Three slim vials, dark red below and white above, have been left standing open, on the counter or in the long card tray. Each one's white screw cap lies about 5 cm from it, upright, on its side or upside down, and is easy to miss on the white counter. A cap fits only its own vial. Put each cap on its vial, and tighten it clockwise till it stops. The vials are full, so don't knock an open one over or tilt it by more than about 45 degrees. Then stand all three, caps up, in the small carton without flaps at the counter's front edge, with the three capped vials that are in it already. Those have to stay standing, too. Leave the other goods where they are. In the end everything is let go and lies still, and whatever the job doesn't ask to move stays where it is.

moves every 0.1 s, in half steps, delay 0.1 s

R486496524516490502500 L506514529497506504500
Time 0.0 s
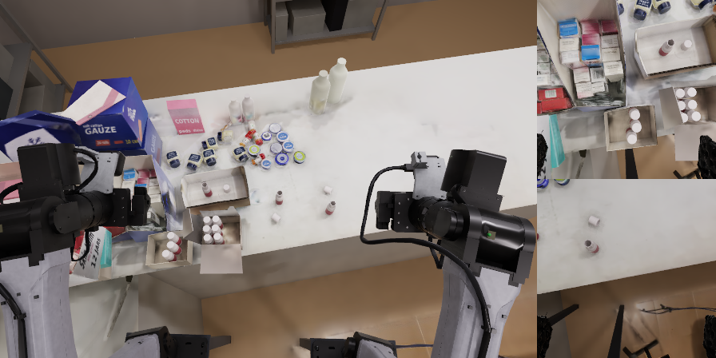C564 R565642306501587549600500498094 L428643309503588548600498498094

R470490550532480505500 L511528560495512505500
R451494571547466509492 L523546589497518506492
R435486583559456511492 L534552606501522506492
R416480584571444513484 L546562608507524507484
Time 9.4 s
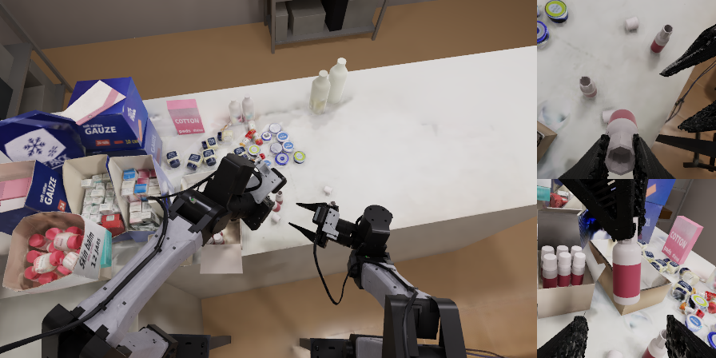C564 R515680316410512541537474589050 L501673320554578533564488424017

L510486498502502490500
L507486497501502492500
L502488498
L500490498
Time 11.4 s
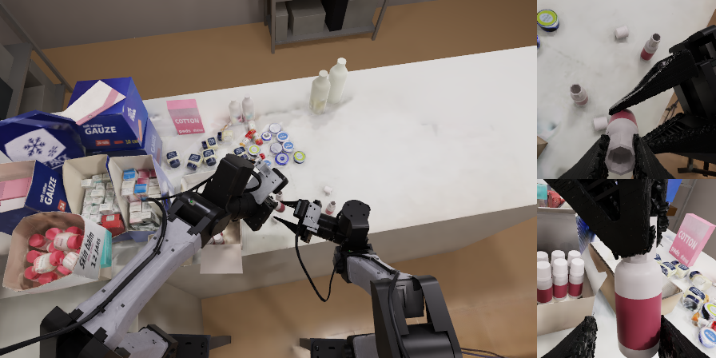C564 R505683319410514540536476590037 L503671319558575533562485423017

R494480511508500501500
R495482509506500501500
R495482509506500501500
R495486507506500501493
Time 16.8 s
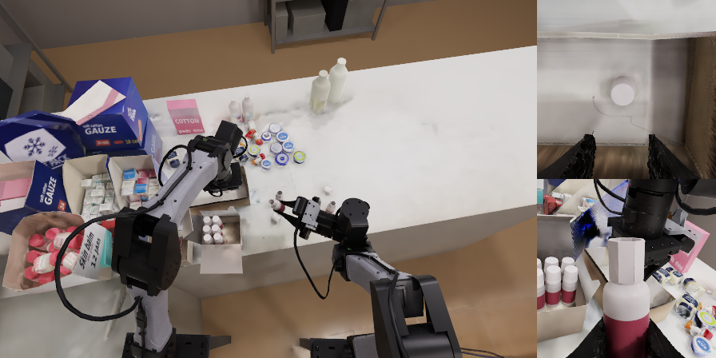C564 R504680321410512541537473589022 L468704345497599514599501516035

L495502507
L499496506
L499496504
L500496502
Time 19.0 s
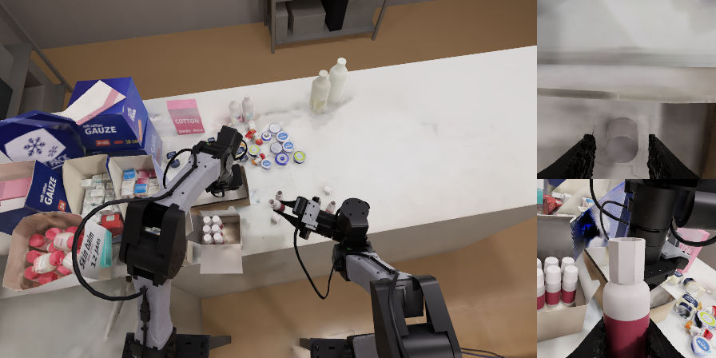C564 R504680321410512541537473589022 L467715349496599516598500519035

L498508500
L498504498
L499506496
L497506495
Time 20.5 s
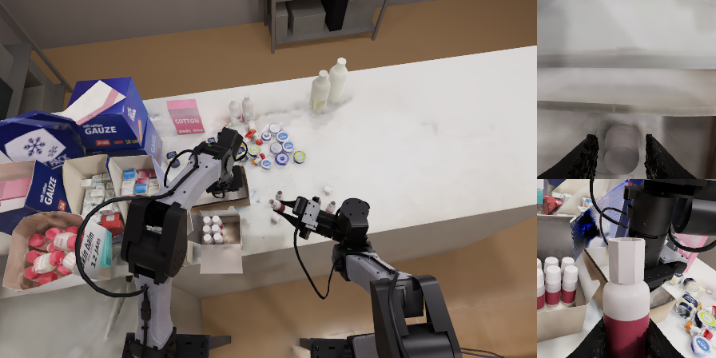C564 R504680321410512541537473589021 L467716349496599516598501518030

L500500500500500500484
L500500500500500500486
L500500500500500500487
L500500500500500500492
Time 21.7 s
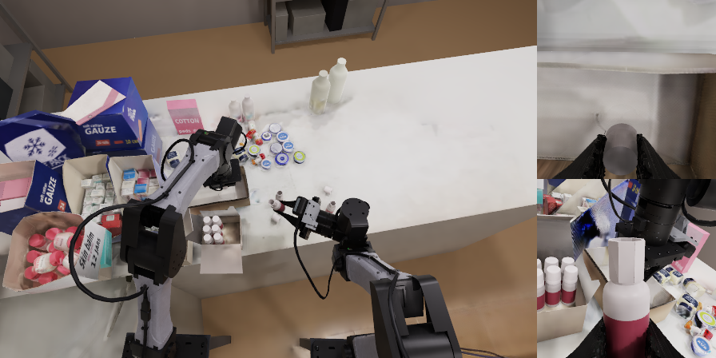C564 R504680321410512541537473589021 L467706348495599511598503518021

L535308441516432472490
L553316419513420466490
L574324412512416459490
L584354402506422458490
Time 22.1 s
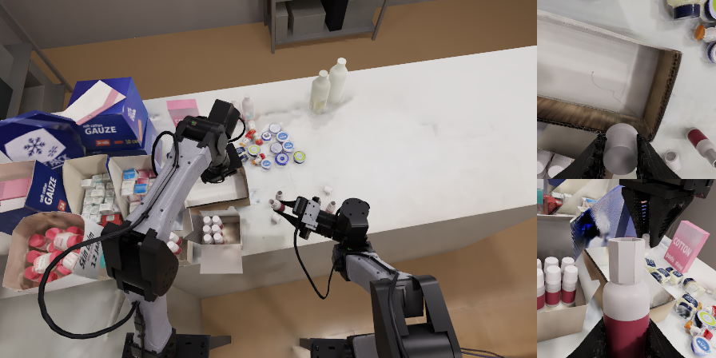C564 R504680321410512541537473589021 L472681343503598519588488546021

L583378394500428460490
L575402396495440465490
L566420399495448469490
L555430409494458473490
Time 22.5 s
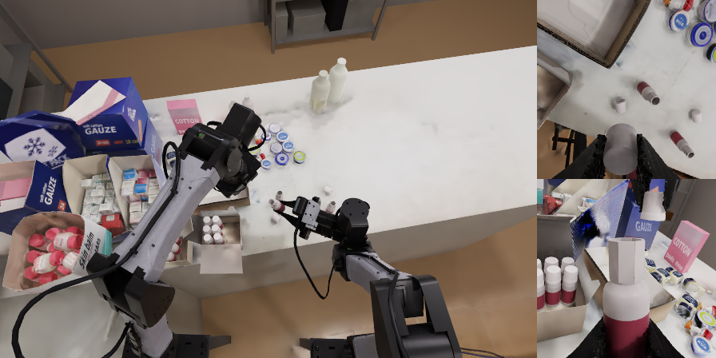C564 R504680321410512541537473589021 L487666330514596523568474568021

L545438416496464475490
L535446429497472479490
L530452440499480482490
L524456461504486484490
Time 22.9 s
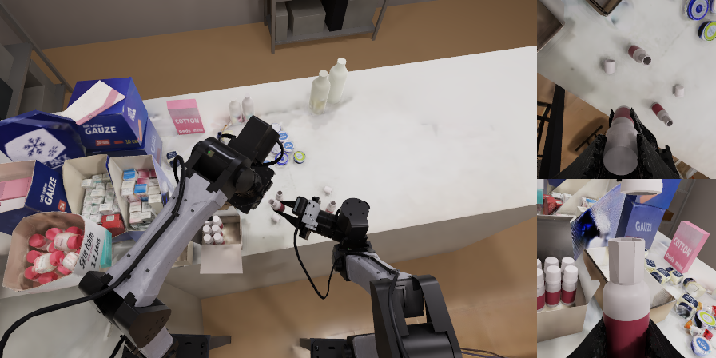C564 R504680321410512541537473589021 L495661321520595523556469577021

L522458477508490485490
L516474488510492487490
L515488496510494489490
L513506496505496495490
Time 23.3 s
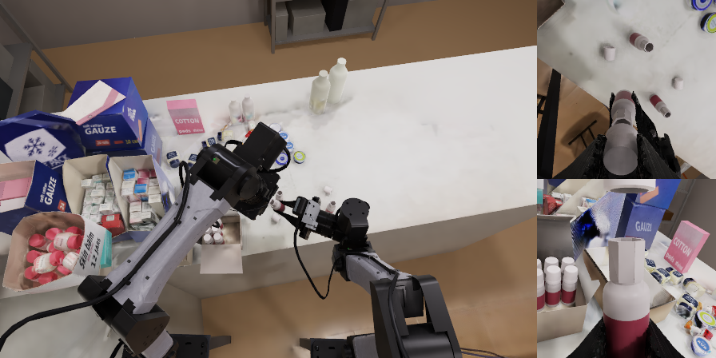C564 R504680321410512541537473589021 L498662318522595522552469580021

L510514498500496498490
L511502496
L510494498
L509494495
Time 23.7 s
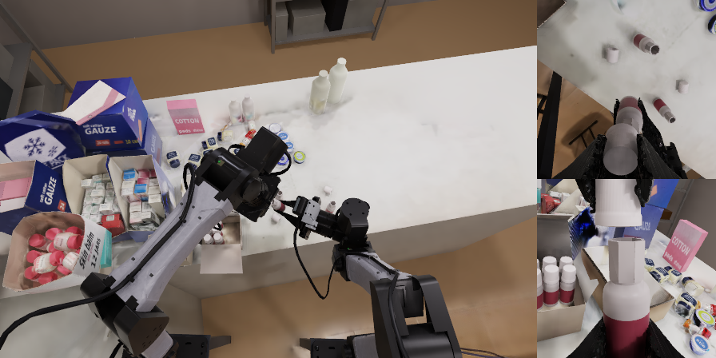C564 R504680321410513542537473589021 L498665318521595522552470580021

L507494493
L507494493
L507494493
L503494492
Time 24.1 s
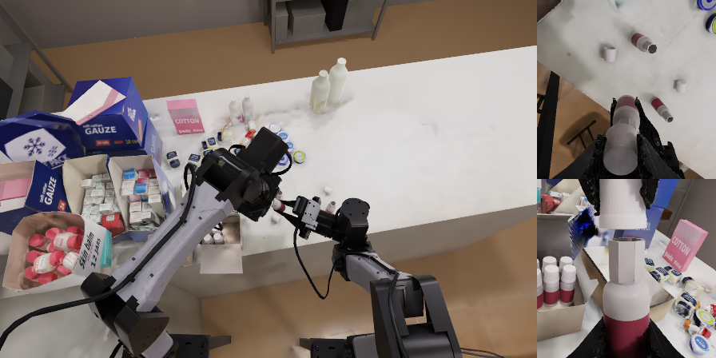C564 R504680321410513542537473589021 L499665318522595522551470580021

L501492496
L498492498
L498492498
L499492496
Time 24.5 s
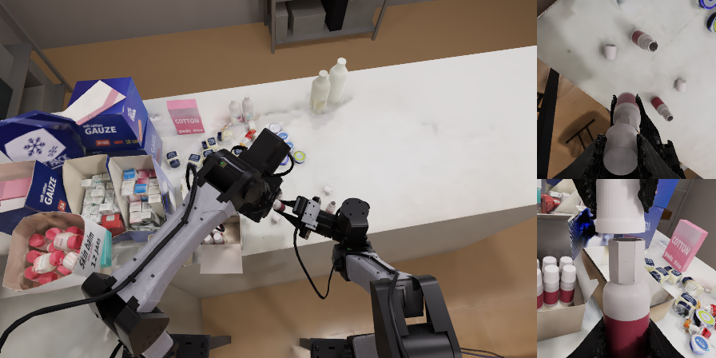C564 R504680321410513542537473589021 L500665318522595522550470581021

L499492496
L499492496
L496492497
L498494498
L498494498
L498492498
L498494500
L498496500
hold
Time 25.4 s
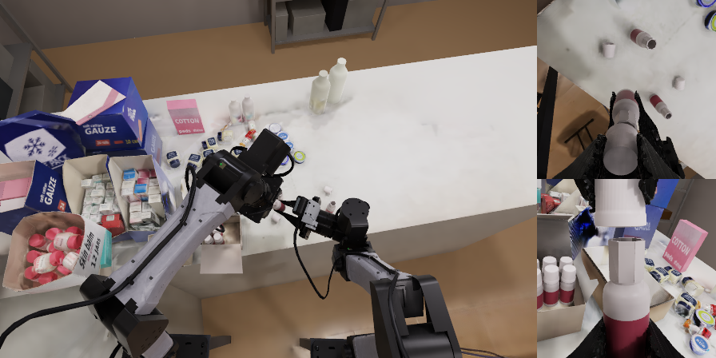C564 R504680321410513542537473589021 L500664318523595523550469581021

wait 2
L499502504502500500490
L499504508
L499504506
L497504506
L497504506
L497504506
L497504504
L497504504
L503508507
L507512507
L511516510504500501490
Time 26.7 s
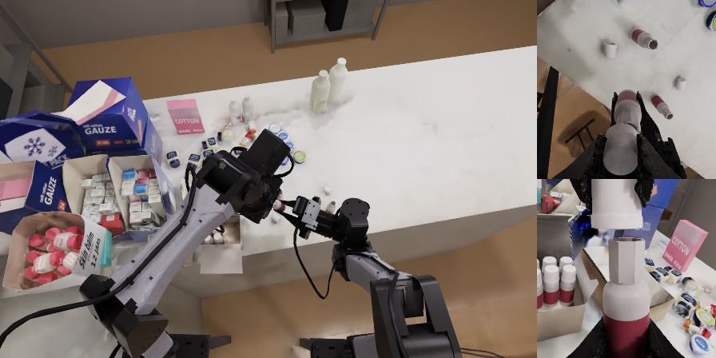C564 R504680321410513542537473589021 L500665317522595522550469581021

L512518512
L509516509
L509516507
L511518506
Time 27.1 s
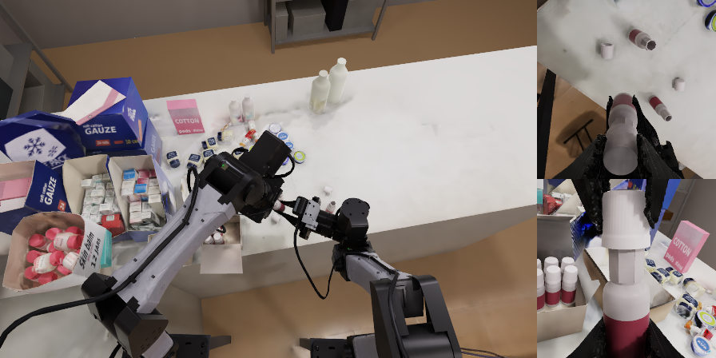C564 R504680321410512541537473589021 L501666318523595523550468580021

L511518506
L509520507
L509522507
L507522507
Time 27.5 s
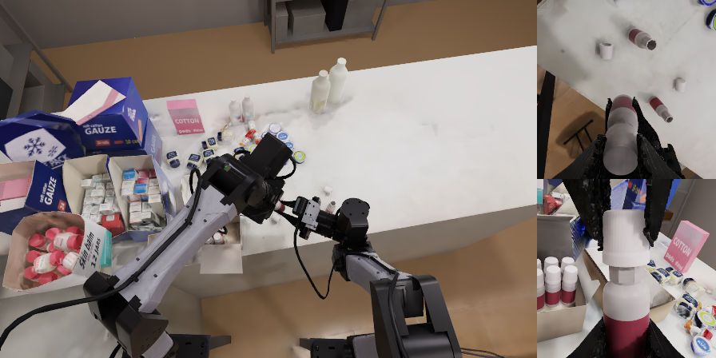C564 R504680321410512541537473589021 L501668319523594523550468580021

L505520505
L503518505
L503516505
L500500500500500500490
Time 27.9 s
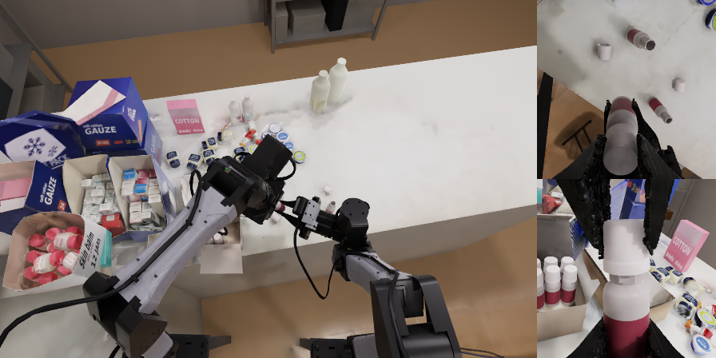C564 R504680321410513541537474589021 L502669319524594524550467580021

hold
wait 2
L500500500500500500526
L500500500500500500525
L500500500500500500516
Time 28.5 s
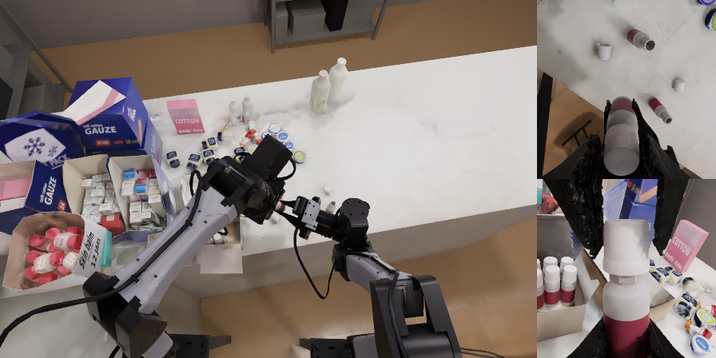C564 R504680321410512541537473589021 L502669319524594524550467580036

hold
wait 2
L496486487485486490500
L492472476471472481500
L495464481466462472505
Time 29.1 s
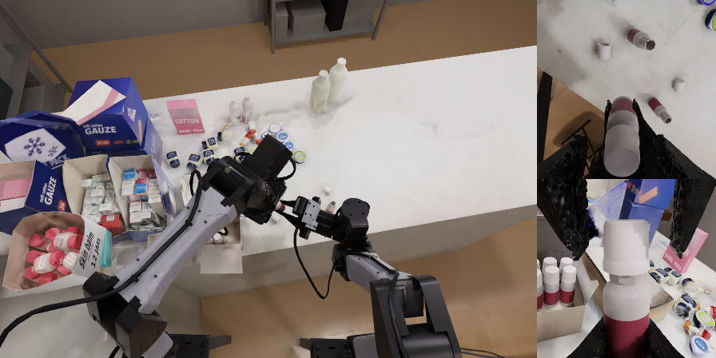C564 R504680321410512541537473589021 L502669318525594523548468581044

L497460493466456468505
L494472497472460473500
L494480497477464478500
L498486498484476485500
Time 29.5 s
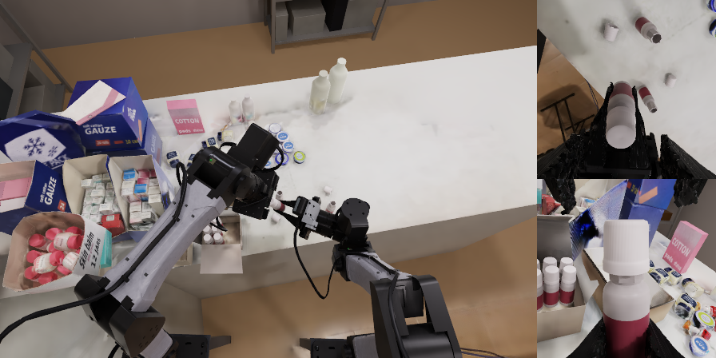C564 R504680321410512541537473589021 L500664318533593517528473592049

L500488498489484490500
L501488496493492493500
L501490496495494495500
L500490498495496495500
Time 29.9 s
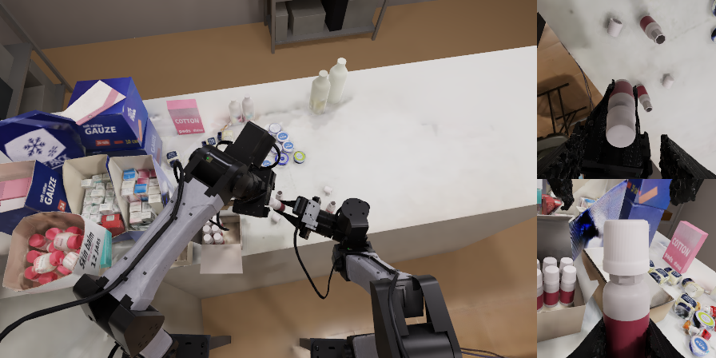C564 R504680321410512541537473589021 L500664318534593516521476595049

L498490498495496495500
L500490500497498495500
L500494500
hold
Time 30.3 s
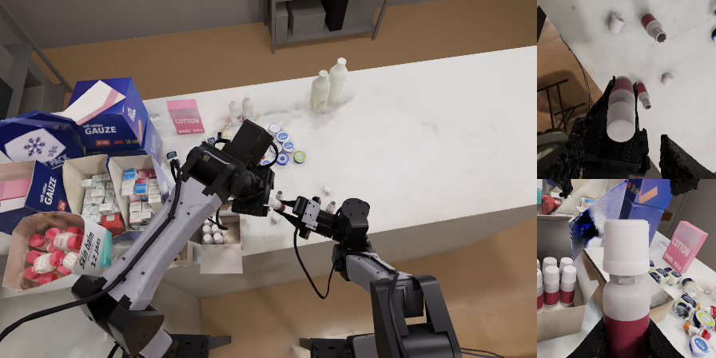C564 R504680321410512541537473589021 L500663318536592515519477596049

hold
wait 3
L507522505
L517540509500502498500
L515542506
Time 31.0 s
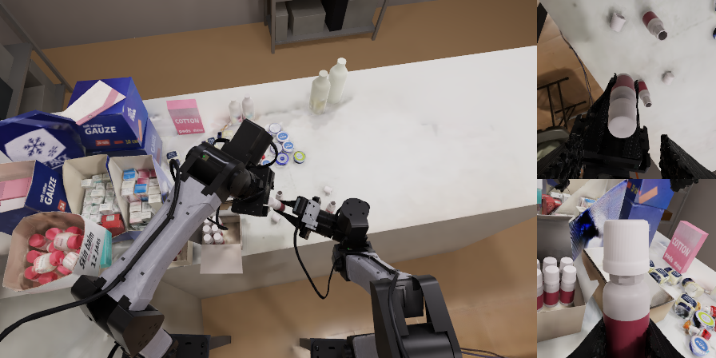C564 R504680321410512541537473589021 L500663318536592514519478596049

L514534504
L515518508503502496493
L513514508503502496493
L512514504
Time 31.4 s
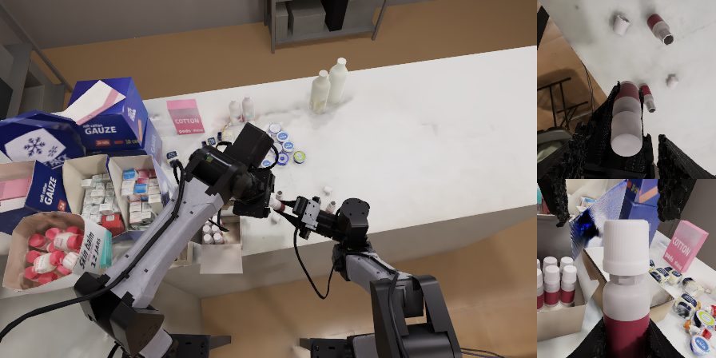C564 R504680321410512541537473589021 L500666318536592513519479596044

L510516504
L508512503
L506506503
L504504503502500500493
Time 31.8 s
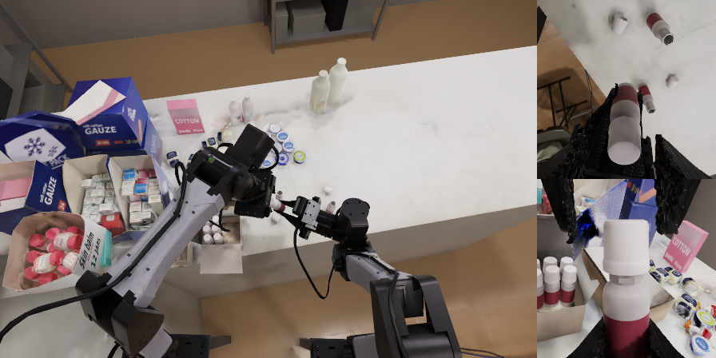C564 R504680321410512541537473589021 L501667318537592513519479596043

L502504500500500500493
hold
hold
hold
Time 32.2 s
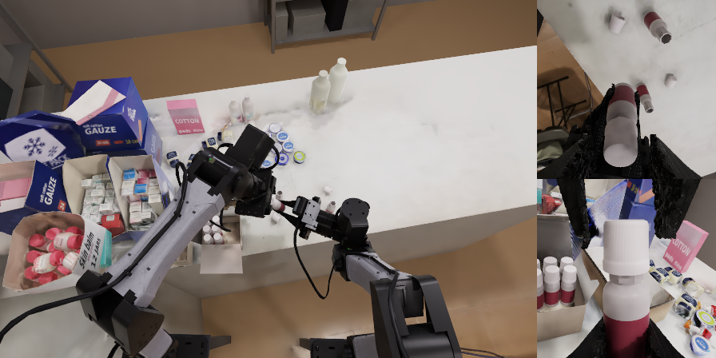C564 R504680321410512541537473589021 L501668319537592514519478596036

hold
L500500500500500502492
L500500498500500502492
hold
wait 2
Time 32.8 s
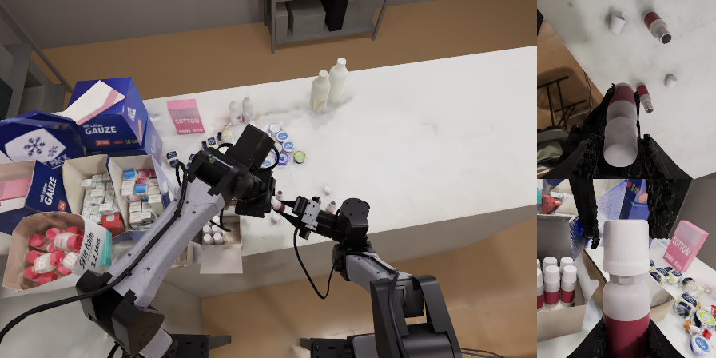C564 R504680321410512541537473589021 L501668319537592514518478596029

hold
L498500500500500502492
L498500500500500502492
L498500500500500502484
L500500500500500500486
L500500502500500500487
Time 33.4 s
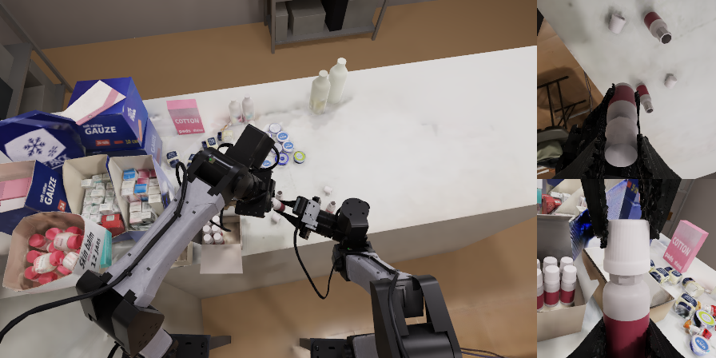C564 R504680321410512541537473589021 L501668319537592514518478596021

L500500502500500500492
L500500502500500500492
L500498502502500500492
L502498502
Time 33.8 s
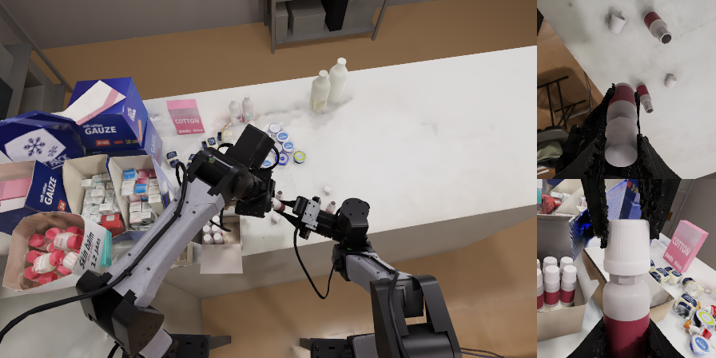C564 R504680321410512541537473589021 L501668319537592514518478596021

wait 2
L502504500
L506512503
L506514501514532504490
L506518501525564510490
L508520501536592514490
L508524503544606517490
L510526504546614517490
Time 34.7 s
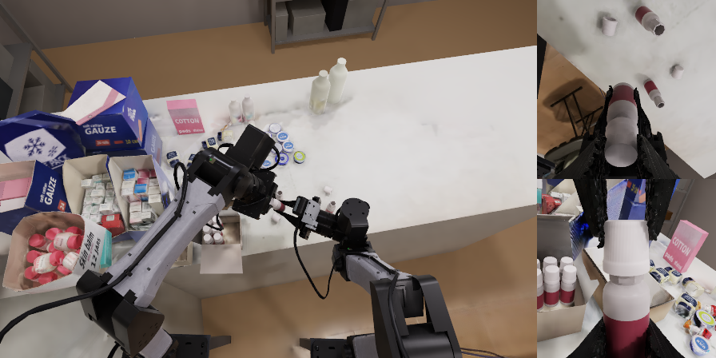C564 R504680321410512541537473589021 L501668319537592514537472588021

L510530504548618520490
L510530504548620520490
L510532504550620520490
L510532504550622520490
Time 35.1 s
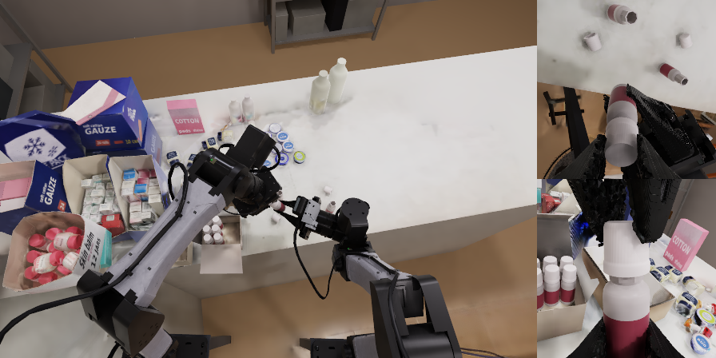C564 R504681321410513542537474589021 L502668319537592514581460544021

R500496498 L510532502550622520490
R498492498 L510530502548622520490
R498492498 L508530501548622520490
R498492498 L508528501548622520490
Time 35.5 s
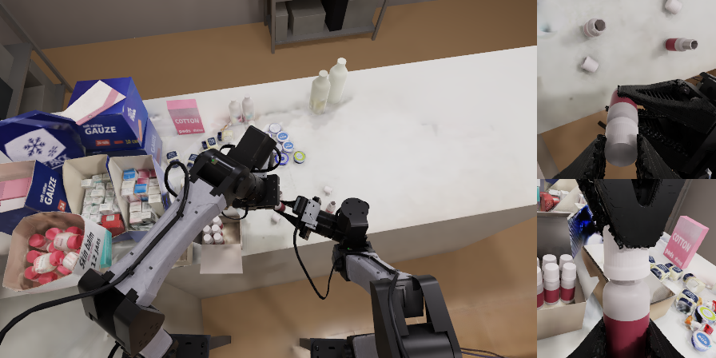C564 R504681321410514542538475589021 L502669319537592514592465485021

R498492498 L508528501548622520490
R498494498 L508528501548622520490
R498496498 L508530501548622520490
R498496498 L506530501548622520490
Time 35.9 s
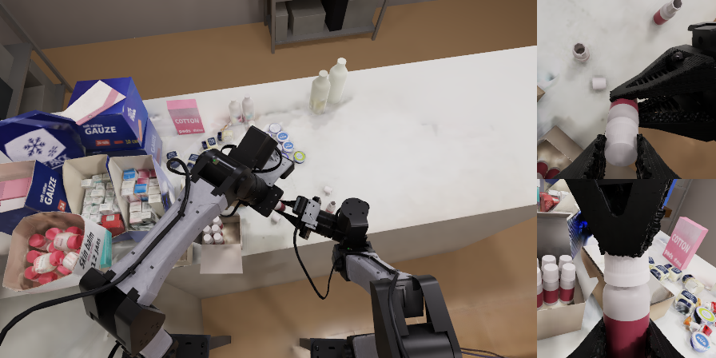C564 R504681321410513542538474589021 L502669319537592514571482432021

R498496498 L508530501548622520490
R499496496 L506530501548622520490
R499496496 L506530501548622520490
R499496496 L506530501549622522490
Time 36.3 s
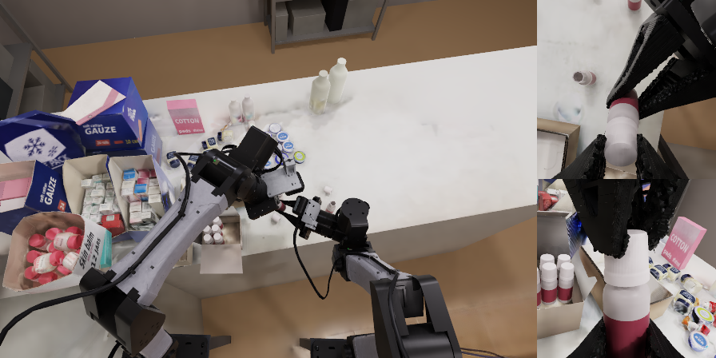C564 R505681322411513543538473588021 L502669319538592514525505403021

R497496495 L506530501549624522490
R497496495 L504528501551628522490
R495498493495496503490 L500500500500500500490
R494498489495494503490 L500500500500500500490
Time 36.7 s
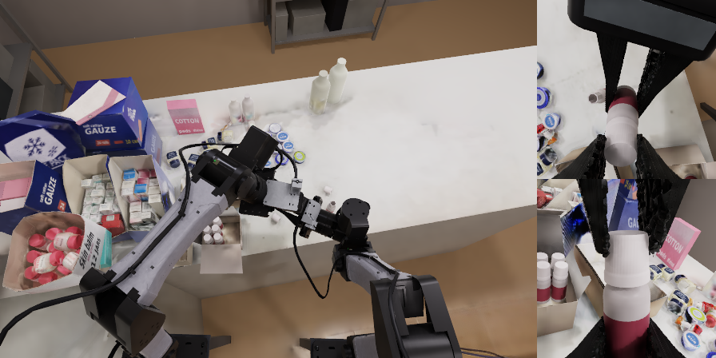C564 R505680323411513545540471587022 L503669320538591515481524405021

R496498489495494503490 L500500500496492499490
R499500496 L503502507
L503502507
L503502509
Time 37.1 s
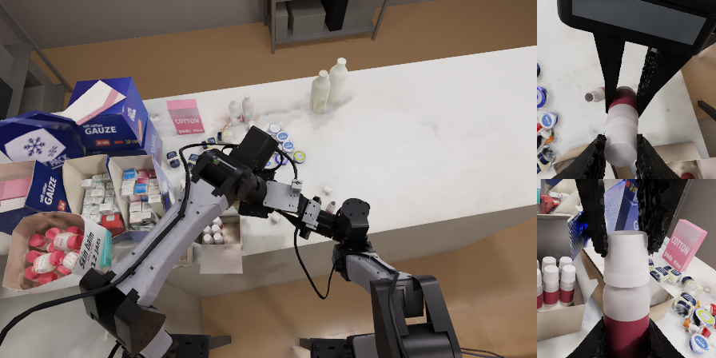C564 R504680321410512542538474589022 L502669319537592514483522404021

L503504509
L503504509512522502490
L505504509521544505490
L505504509529564509490
L500500500500500500490
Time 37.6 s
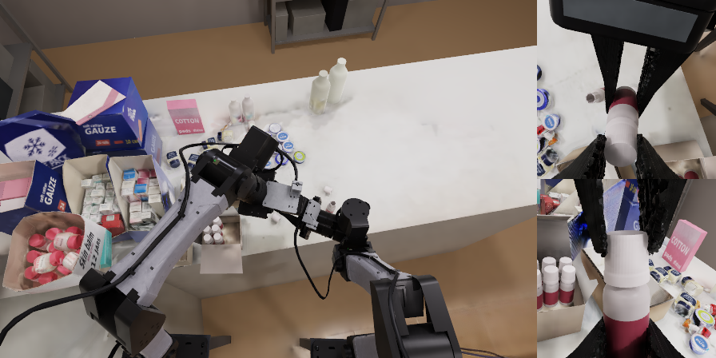C564 R504680321410512542538474589022 L503669319537592514480523405021

L500500500500500500490
R498502498
hold
hold
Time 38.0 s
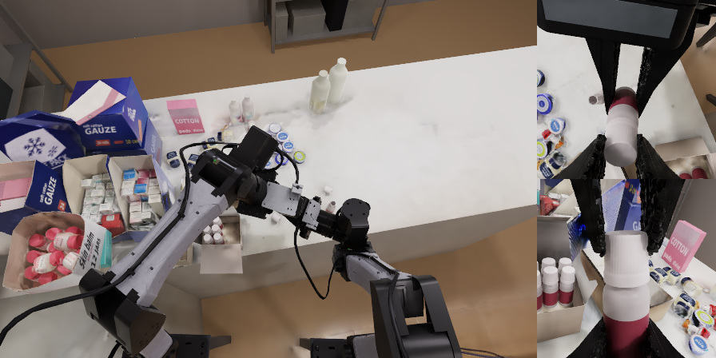C564 R504680321410512542538474589021 L503668319537592514474525407021

R500502500500500500519
R500502500500500500519
R500504502500502498513
R506508511498508498500
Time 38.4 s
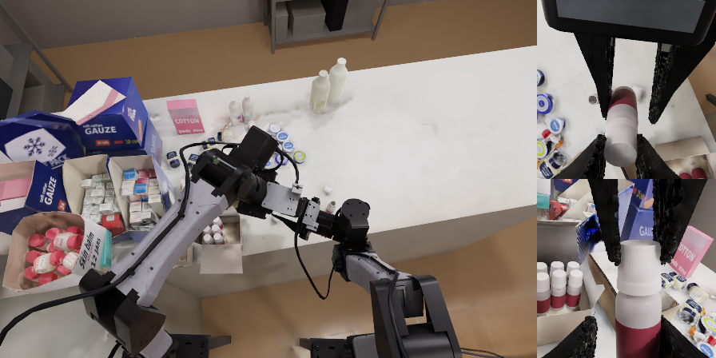C564 R503679320408511538534473590039 L503668319537592514474525407021

R508508513498510498500
R508508513498510498500
R526510490494504497500
R544512466492498499500
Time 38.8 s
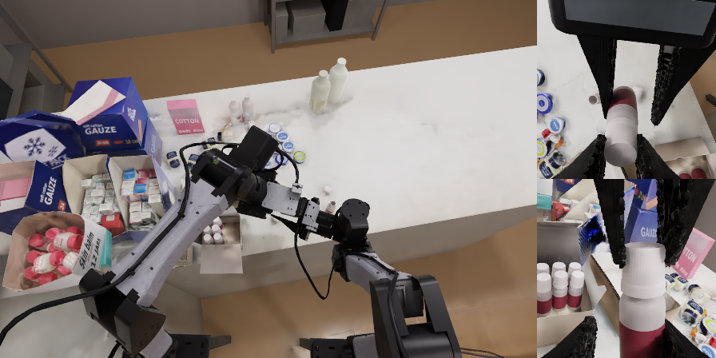C564 R503679320408511538534473590039 L503668319537592514475525406021

R553506470494500497500 L481486493493494503490
R553502482498502498500 L462470484487486508490
R532504491498500500511 L441468489480468511490
R517510493496500499511 L422474492474450514490
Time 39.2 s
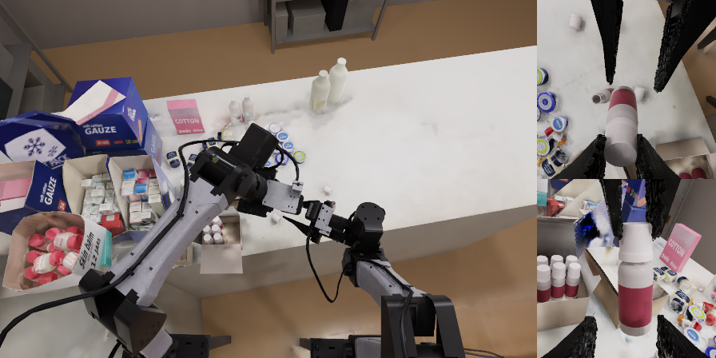C564 R511677318410511542538472588042 L502665320538591515478525406021

R507514491494498499505 L392484491463422517490
R505514491494498499500 L377482487459404516490
R505512491494498499500 L360468488462382510490
R504510490 L352454491467366507490
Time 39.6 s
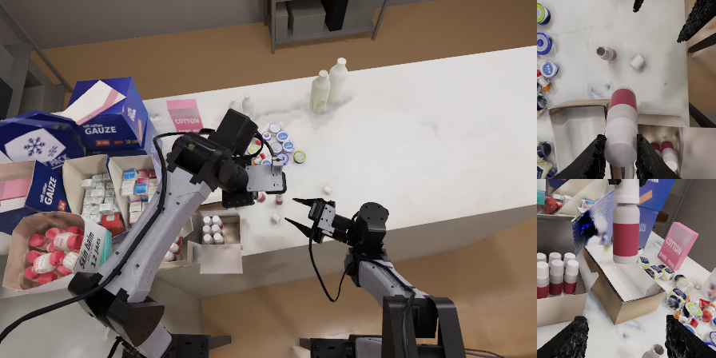C564 R512678318410511542538472588050 L489661323529594516514513402021

R503510492 L346448498476356500490
R503510492 L346442500487352494490
R503510492 L344464490487352494490
R503508494 L342476477487352494490
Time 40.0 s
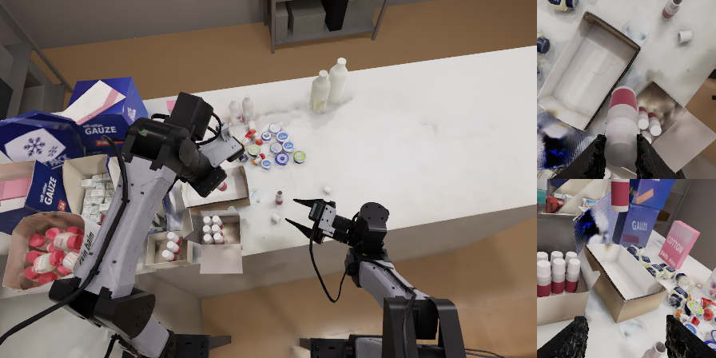C564 R513678317410512542538472588050 L466657328516596522575502434021

R501504496 L342494451484360498490
L341514427478368499490
L363534404472390500490
L385540393469412501490
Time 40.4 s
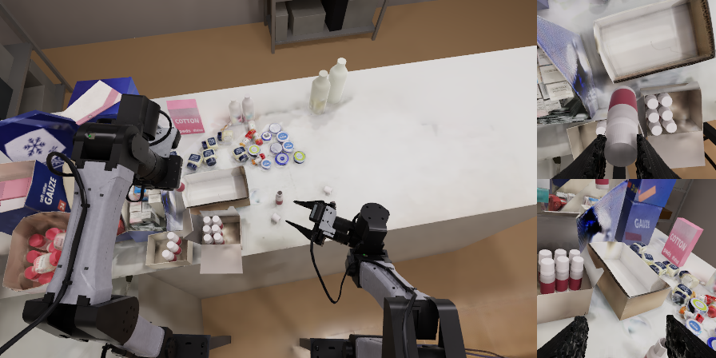C564 R513679317410513541537474589050 L442658326504598522600496499021

L417544396473436502490
L436542405477452503490
L455538426486466500490
L464534446494474499490
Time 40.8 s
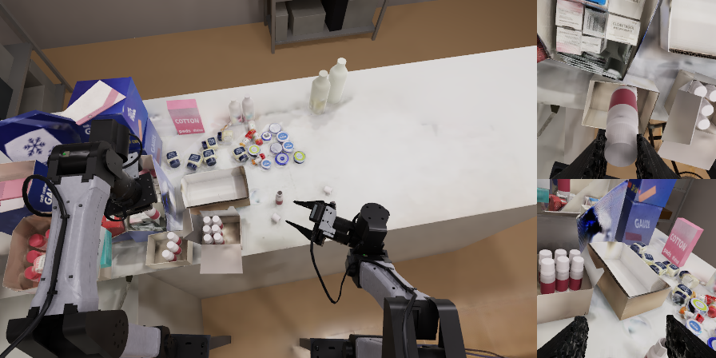C564 R513679317410513541537474589050 L429667313499600507594498533021

L472530457496482499490
L480528462498486500490
L490528470494492497490
L496528473492496497490
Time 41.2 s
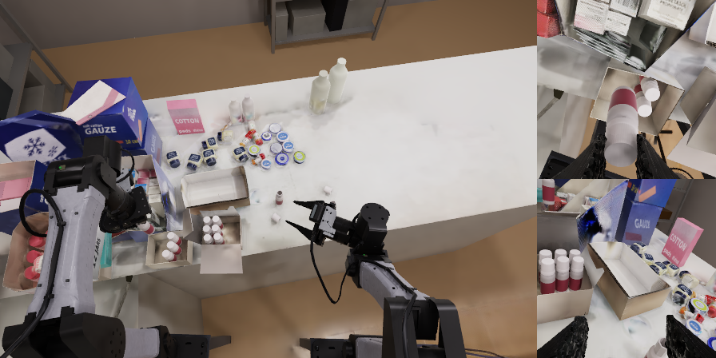C564 R513679317410513541537474589050 L424674308500600503590499543021

L499516480494498497490
L499508482
L499502482
L499500480
